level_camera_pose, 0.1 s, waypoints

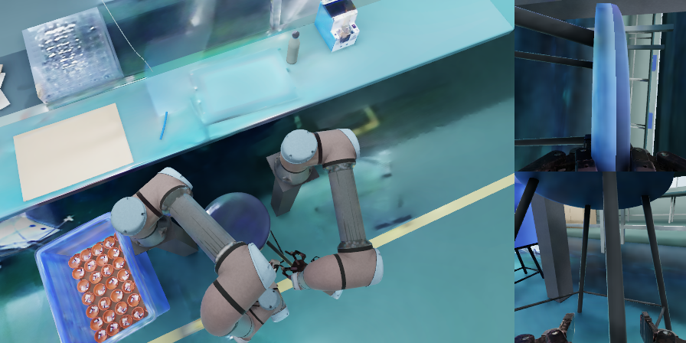R 129 1674 107, -81 32 50, 54 4 84, 70. L -35 1458 136, -40 30 86, -18 -95 25, 32. Camera 1962, 0 95 32, 100 0 0
R532919277419532550554504584070 L491864284460530586482405525032

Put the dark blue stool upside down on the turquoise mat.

R531919278419533549553505585070 L491863284460532586481405526000
